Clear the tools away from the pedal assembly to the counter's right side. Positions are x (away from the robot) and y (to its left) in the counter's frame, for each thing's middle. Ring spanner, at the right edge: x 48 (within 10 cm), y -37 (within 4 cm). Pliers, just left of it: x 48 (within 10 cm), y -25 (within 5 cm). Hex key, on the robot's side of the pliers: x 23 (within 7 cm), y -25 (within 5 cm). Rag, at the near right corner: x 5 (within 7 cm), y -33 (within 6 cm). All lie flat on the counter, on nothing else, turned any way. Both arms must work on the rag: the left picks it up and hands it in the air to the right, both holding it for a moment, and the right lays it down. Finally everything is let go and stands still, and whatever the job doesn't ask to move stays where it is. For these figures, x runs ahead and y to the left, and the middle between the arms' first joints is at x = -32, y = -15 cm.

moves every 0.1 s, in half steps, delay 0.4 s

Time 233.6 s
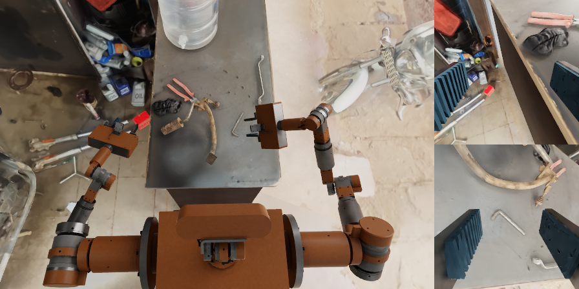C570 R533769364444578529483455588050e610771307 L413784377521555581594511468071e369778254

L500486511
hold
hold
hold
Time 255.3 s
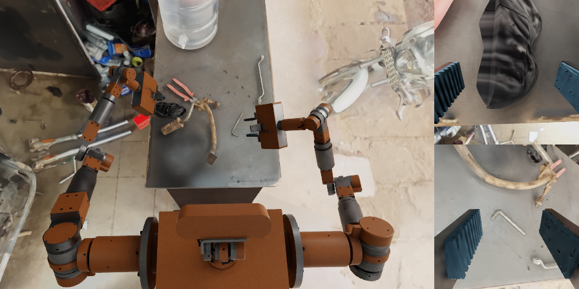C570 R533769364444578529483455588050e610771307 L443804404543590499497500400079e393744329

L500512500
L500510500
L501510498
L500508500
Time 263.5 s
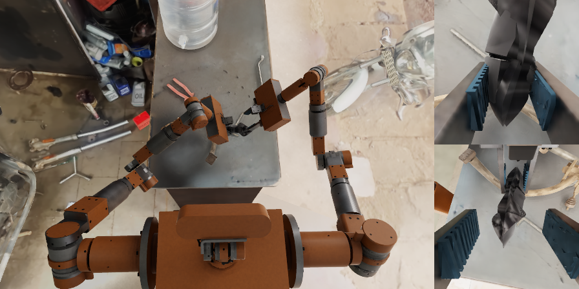C570 R532760366444582489481500598056e597755326 L514780366542590507518500402028e432756321

R497504507492500499500e495492507
R496506514486502498500e492484514
R494506519481502498500e488478519
R493510521477502499500e484472521
R493510521473502497500e483466525
R494510519469502495500e481460529
R491510516467502495500e479456528
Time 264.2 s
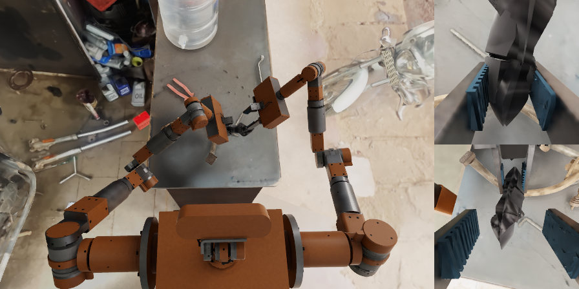C570 R532761368444581483482508598056e596752328 L514780366542590507518500402028e432756321

R492510509467502495500e478456525
R493508506467504495500e479456524
R495506502467504495500e480458522
R495504496471502496500e481458520
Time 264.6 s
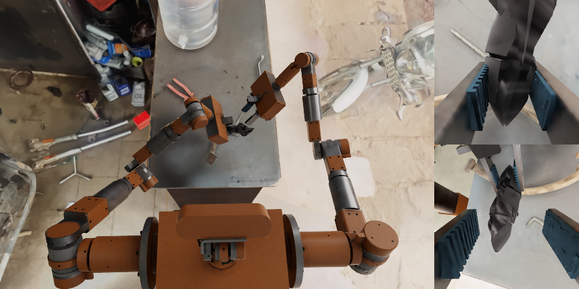C570 R530763373446578467485530594056e592745334 L514780366542590507518500402028e432756321

R496502494476502496500e482464516
R498500495480502496500e486468513
R498498495484500497500e489474510
R495498496489500500500e499482508
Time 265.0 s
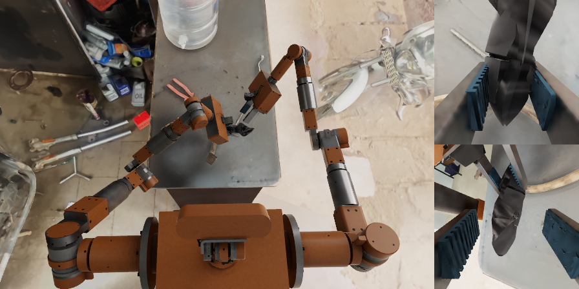C570 R529765373448569450489552584056e588736339 L514780366542590507518500402028e432756321

R493496497e512490507
Re517492507
Re517492507
Re518492508
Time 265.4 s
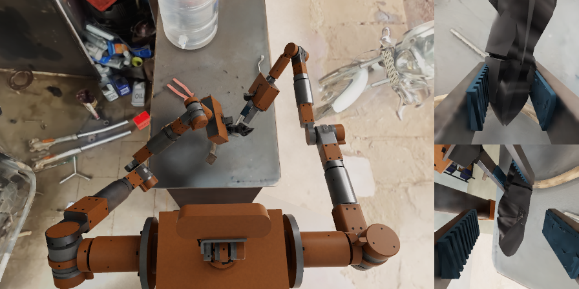C570 R529766372450564442492564577056e583731341 L514780366542590507518500402028e432756321

Re518492508
Re518492508
Re518492508
Re518492508
Re518492508
Re518492508
Re518492508
R494508493
R488516486
R487520484
R488520482
R492522479e483534479
R496522479e485534478
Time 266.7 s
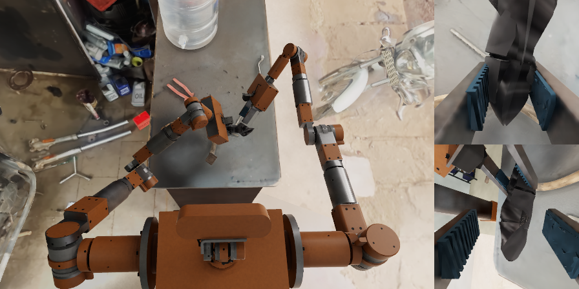C570 R528766371450563441491565576056e582731340 L514780366542590507518500402028e432756321

R496510485
R499504491
R501494492
R502486490502500501500
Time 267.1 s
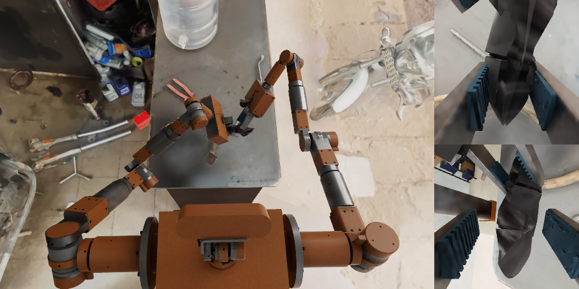C570 R526771367450563441492565576056e580737337 L514780366542590507518500402028e432756321

R501482487513500501500
R503480484523500503500
R503486482529500504500
R502490481533500503500
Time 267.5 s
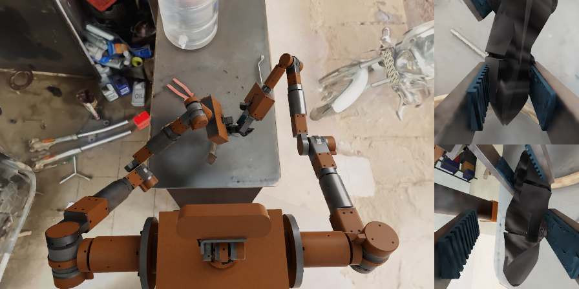C570 R526771365450563441491565576056e579741334 L514779366542590507518500402028e432756321

R502496481534500502500
R503502482534502502500
R502504486535504500500
R499506487533502499500e496538463
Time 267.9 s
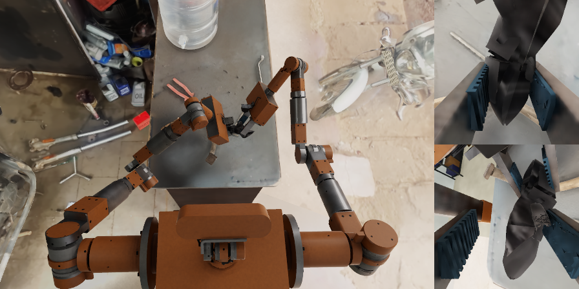C570 R527767362448572454490549587056e579749329 L515779365543590507517500401028e432756321

R499506491533504499500
R499506497533506499500
R499508502534506497500
R498506504534508497500
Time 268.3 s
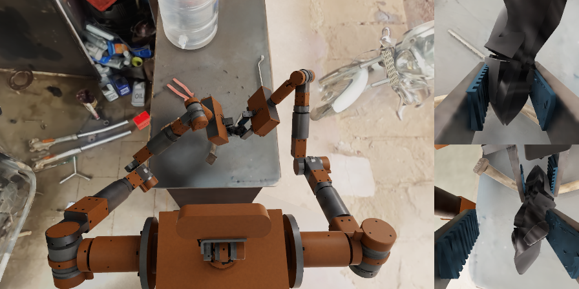C570 R527766359447581475491524597056e579758321 L515780365542591507517500401028e432757321

R497506501534508497500
R495508502532508496500
R495508502532508496500
R497508503534506497500
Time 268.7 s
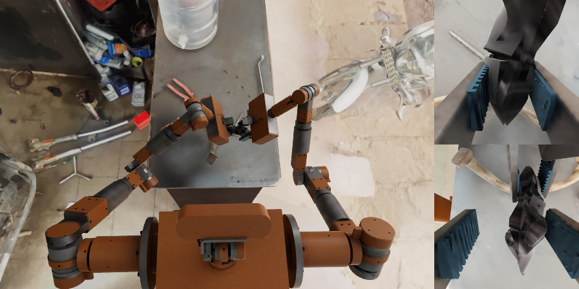C570 R526767359447585500496498600056e580766314 L515779365542590507518500402028e432757321

R498510504534504497500
R498510504531504498500
R499508502518502499500
R501506498
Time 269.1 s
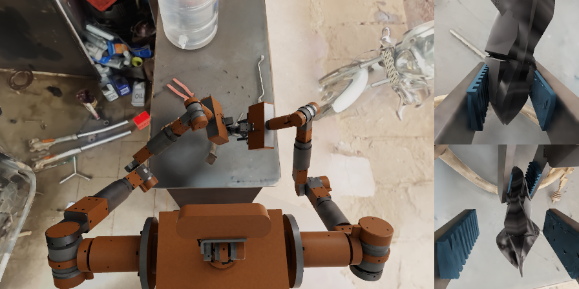C570 R525768360450583525502472596056e583772305 L515779365542590507518499402028e432757321

hold
hold
hold
hold
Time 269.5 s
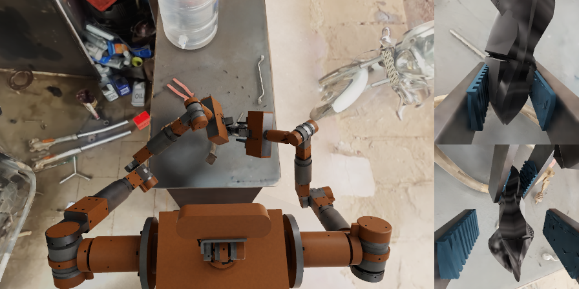C570 R524770361451577541504455589056e586778297 L515779365542590507518499402028e432757321

hold
hold
hold
hold
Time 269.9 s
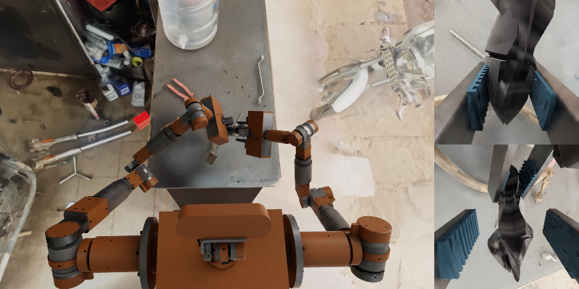C570 R524770361451577541504455589056e587778296 L515779365542590507518499402028e432757321

hold
R503502497512502498508
R507506494526502496508
R507512490528502495500
R508512491528504495500
R508510492530502496500
R506510492531502494500
R508512491528504495500
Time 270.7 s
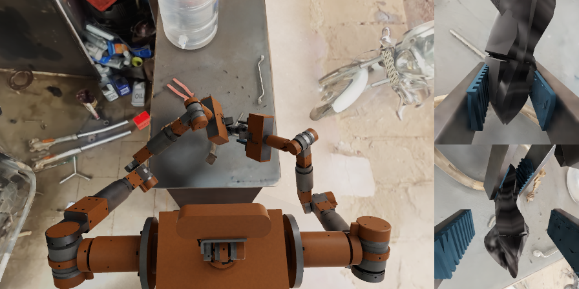C570 R525770361453572551504444583064e590781290 L515779365542590507518499402028e432757321

R507512490526502496500
R506512492517502496500
R504510491514502497500
R505508493517502496500
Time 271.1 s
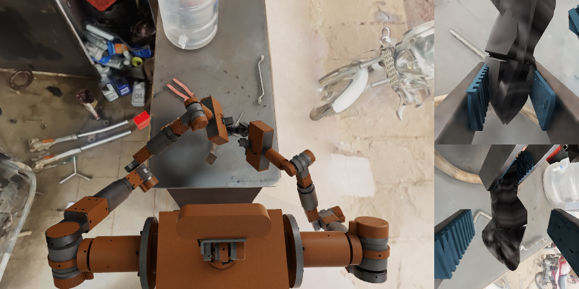C570 R527771360458559569504425566064e598786276 L515779365542590507518499402028e432757321

R506510492517500496500
R502506494507500499500
R502506496
hold
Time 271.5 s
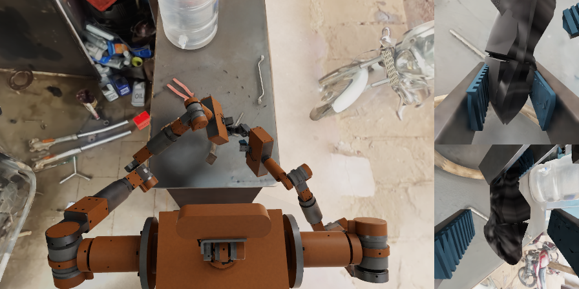C570 R528772359460548578503415553064e604788265 L515779365542590507518499402028e432757321

hold
hold
hold
hold
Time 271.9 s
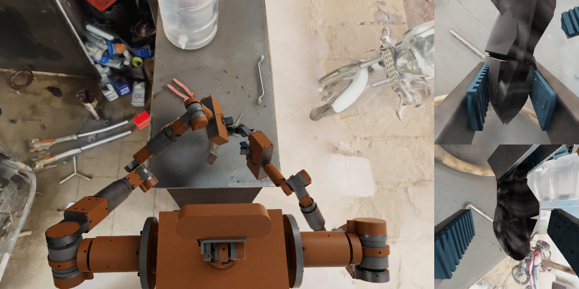C570 R529774358461545580501413549064e607788260 L515779365542590507518499402028e432757321

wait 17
R489508519e493500510
R471522553e478500530
R467524556e475498533
R484510526e488500517
R496502505
hold
hold
hold
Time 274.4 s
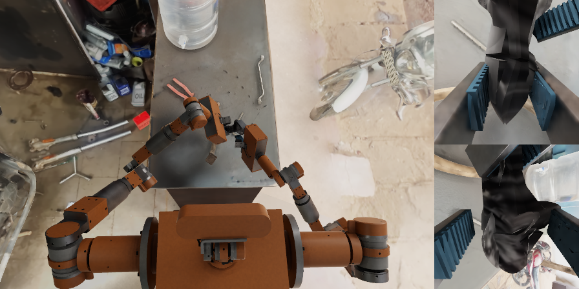C570 R524777367461544581503413549064e603788265 L512781367540591508521499402028e431757321

R500502500500500500495
R500502500500500500495
R500502500501500498491
R500502500501500498491
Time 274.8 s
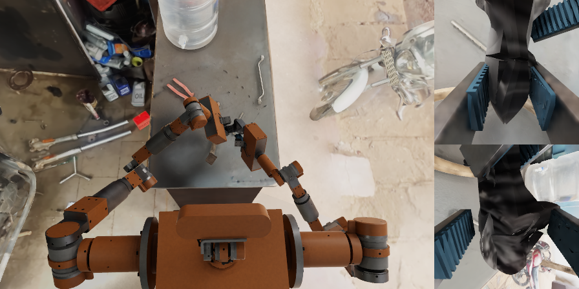C570 R524776367461544581503413549064e603788266 L512781367540591508520499402028e431757321

R500502500500500500491
R498500499500498500491
R500500500500500500491
R500500500500500500491
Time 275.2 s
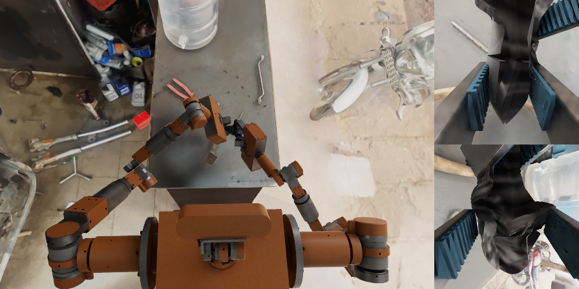C570 R524777367461544581502413548057e603788266 L512781367540591508520499402028e431757321

R498502499500500500491
R500500500500500500491
R500500500500500500491
R498500499500500500491
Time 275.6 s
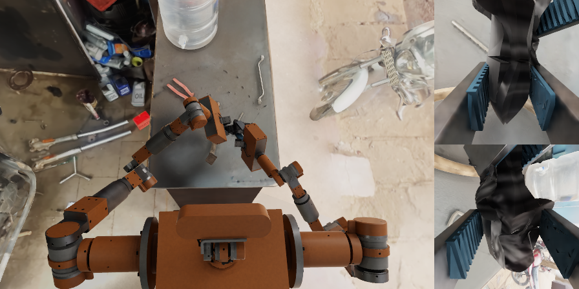C570 R524777367461544581502413549048e603788266 L512781367540591508521500402028e431757321

R498500499500498500491
R500502500500498500491
R500502500501500498491
R498502499501500498491
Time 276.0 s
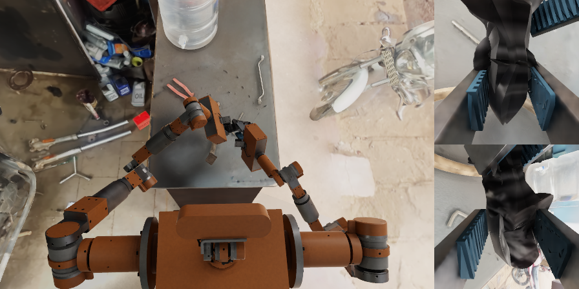C570 R524777367462544581503413549039e603788265 L512781367540591508521499402028e431757321

R498500499498500499491
R498500499498500499495
R498502499500500500495
R498502499500500500495
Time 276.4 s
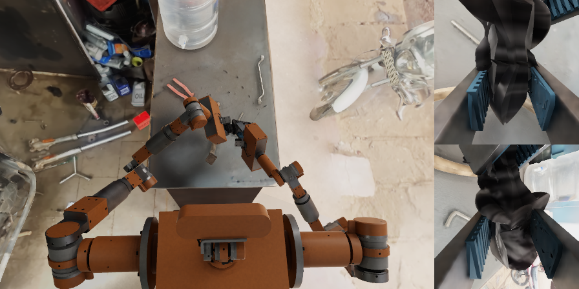C570 R524776367461543581503412548032e603788266 L512781367540591508520499402028e431757321

R500502500500498500505
hold
hold
hold
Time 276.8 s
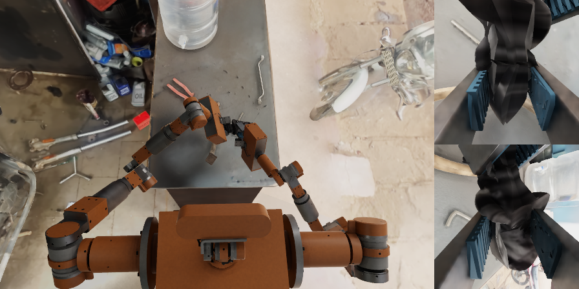C570 R524776367462544581502412548032e603788266 L512781367540591508520499402028e431757321

hold
hold
hold
hold
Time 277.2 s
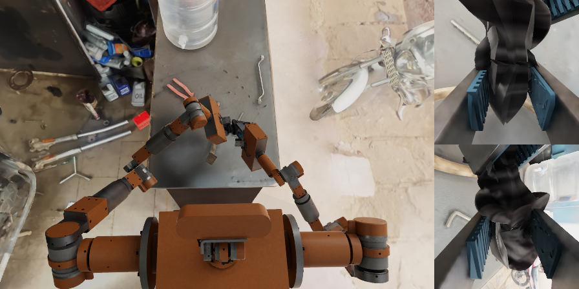C570 R524776367461543581503412548032e604788266 L512781367540591508520499402028e431757321

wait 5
R502498496
R503498493
R503498493
R505496493
R505496493
R502496494
hold
hold
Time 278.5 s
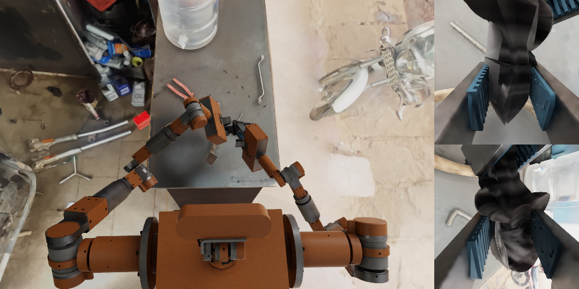C570 R525776366461544581502412548032e604788265 L512781366540591507520499402028e431757321

hold
hold
hold
hold
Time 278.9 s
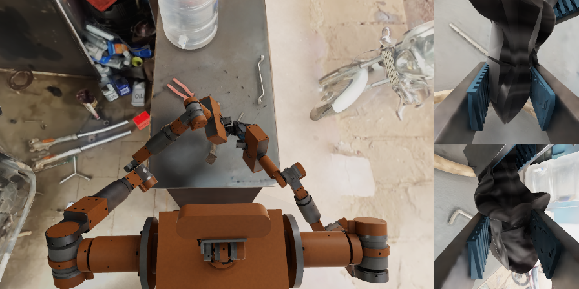C570 R525775365461544581502413549031e604788265 L513781366541591507519499402028e431757321

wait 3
R503498497
R505496493
R505496493
R503498497
hold
hold
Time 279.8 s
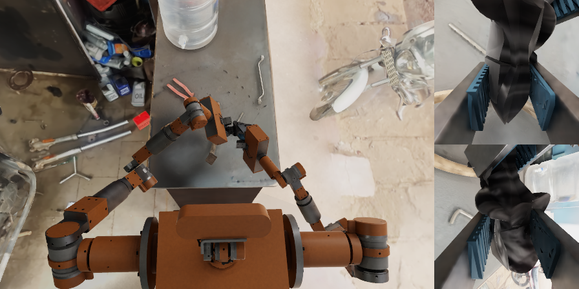C570 R525775365461544581502413549031e605788265 L513781366541591507519499402028e431757321

R500500500500502500505
hold
hold
hold
hold
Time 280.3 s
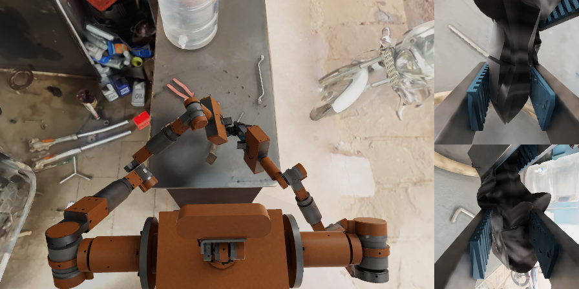C570 R526775364461544581501413548029e605788265 L513780366541591507519499402028e432757321

R500500500509500499522
R499502502520500500522
R502508501527500498513
R502510501531500498500
R500512500528500497500
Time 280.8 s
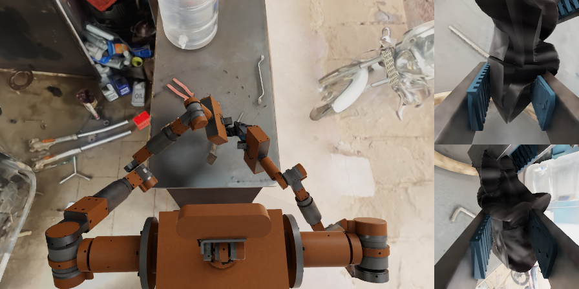C570 R526775364461543582502412547033e606788263 L513780366541591507519499402028e432757321

R501512498523500497500
R501508498512500498500
R501508498
hold
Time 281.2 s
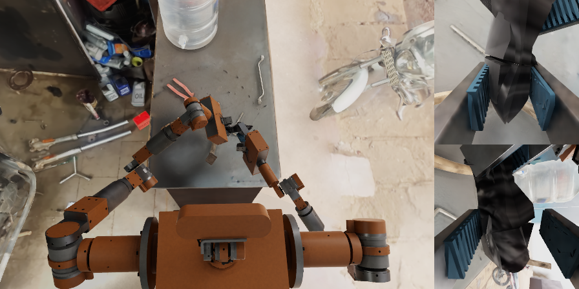C570 R526774365461524589502404527050e610788253 L513780366541591508519500402028e432757321

hold
hold
R500500500500500500495
R500500500500500500495
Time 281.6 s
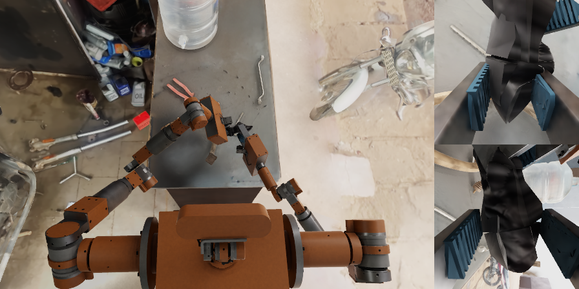C570 R526776365461517591501402519050e611788248 L513780366541591508519500402028e432757321

R500500500500500500491
R500500500500500500491
R500500500500500500491
R500498500500500500491
R500498500500500500491
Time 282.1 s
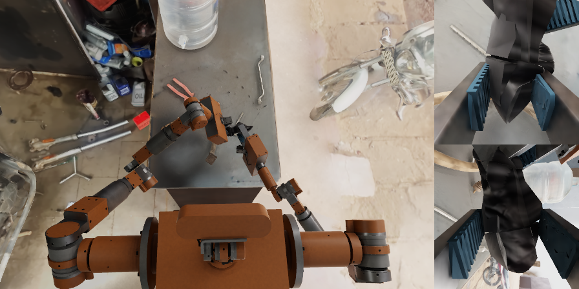C570 R526776365461517591501402519045e611788248 L513780366541591508519500402028e432757321

R500500500500500500491
R500502500500500500491
R500500500500500500491
R500500500500500500495
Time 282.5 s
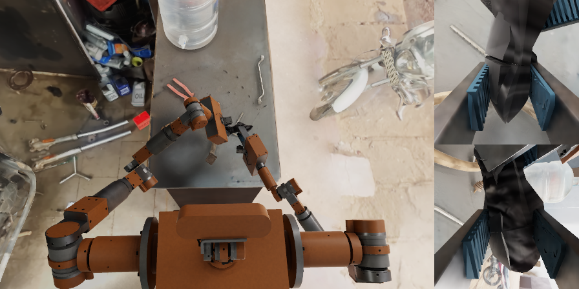C570 R526776365461518591501402520034e611788248 L513780366541591508519500402028e432757321

R500500500500500500495
R500500500500500500495
R500500500500500500505
hold
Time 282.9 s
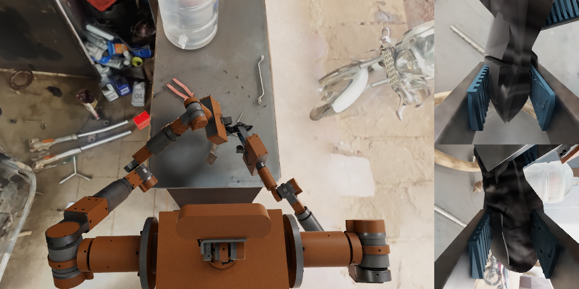C570 R526776365461518591501402519031e611788248 L513780366541591508519500402028e432757321

hold
L500500500500500500531
L500500500500500500531
L500500500500500500524
R500500500500500500505 L500500500500500500512
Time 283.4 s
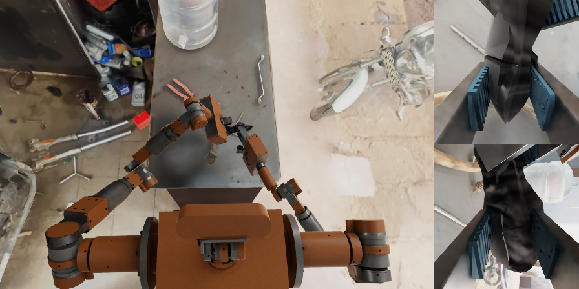C570 R526776365461518591501402519031e611788248 L513780366541591508519500402028e432757321

hold
R500500500500500500505
hold
R500500500500500500505
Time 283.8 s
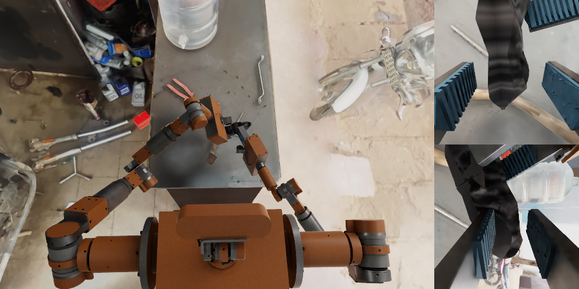C570 R526776365462518591501402519026e611788248 L513780366541591508519500402057e432757321

hold
R500500500500500500505
hold
R500500500500500500505
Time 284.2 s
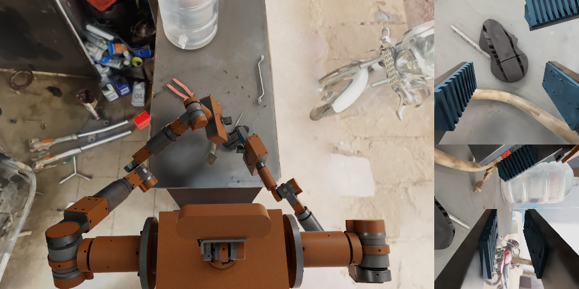C570 R526776365462518591501402519021e611788248 L513780366541591508519500402057e432757321

hold
R500500500500500500505
hold
R500500500500500500505
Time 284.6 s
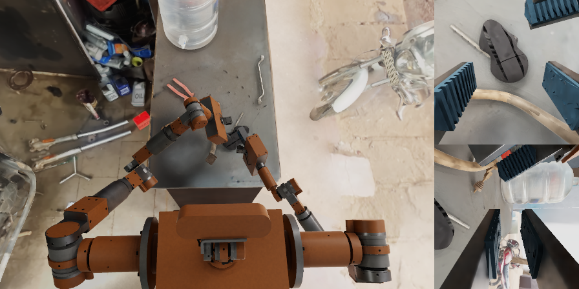C570 R526776365462518591501402519016e611788248 L513780366541591508519500402057e432757321

hold
R500500500500500500505
hold
R500500500500500500505
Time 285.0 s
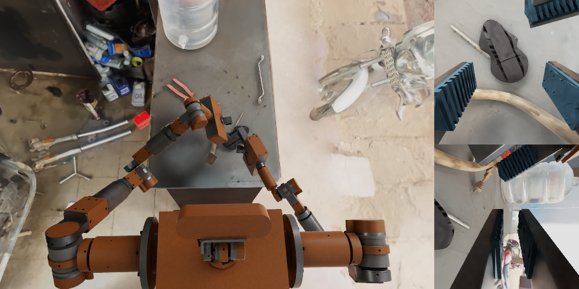C570 R526776365462518591501402519011e611788248 L513780366541591508519500402057e432757321

hold
R500500500500500500505
hold
R500500500500500500505
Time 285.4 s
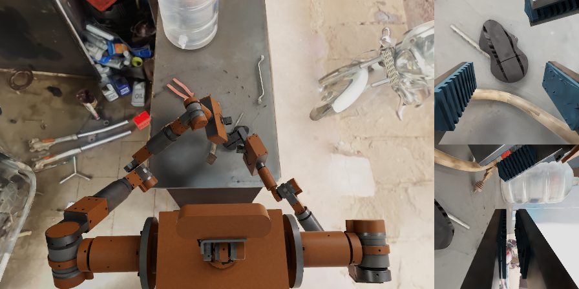C570 R526776365462518591501402519006e611788248 L513780366541591508519500402057e432757321

hold
R500500500500500500505
hold
hold
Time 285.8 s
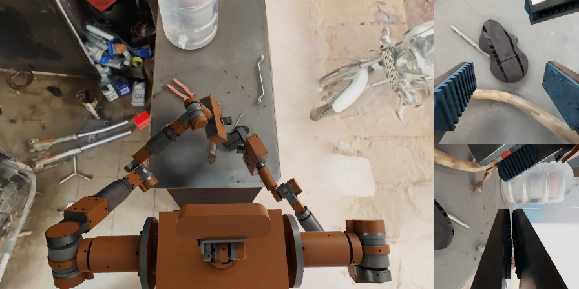C570 R526776365462518591501402519001e611788248 L513780366541591508519500402057e432757321

L491478501
L482454501
L467442521
L455436539
L453442547
L454452550
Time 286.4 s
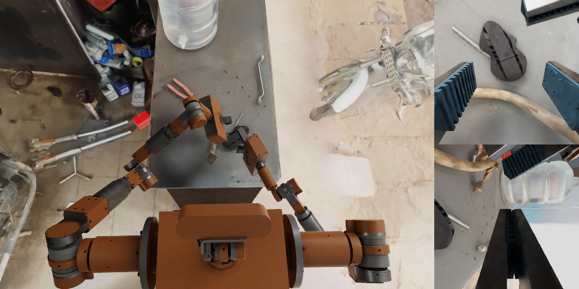C570 R526776365462518591501402519000e611788248 L512777366541591507519500402057e431755322

L472474529
L492492508
hold
hold
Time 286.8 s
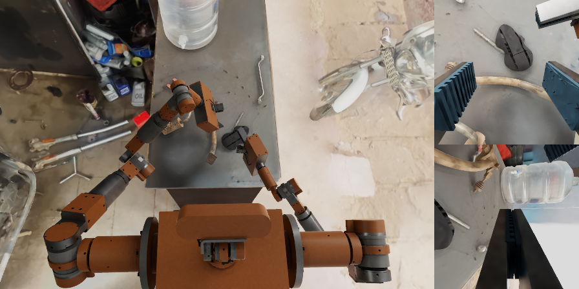C570 R526776365462518591501402519000e611788248 L504764373542590507518500402057e429748328

hold
R503492497489492510540 L500500500500500500530
R508484497481484520540 L500502500500500500530
R516478503481482520540 L500502500500500500520
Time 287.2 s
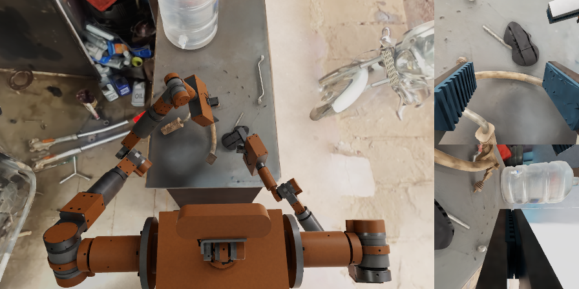C570 R526776365462518591501402519000e612788249 L501762376542590508519500402057e426746330

R514482502479482519540 L500500500500500500508
R514482502481482518540
R514484502481482520538
R514486502479482519526
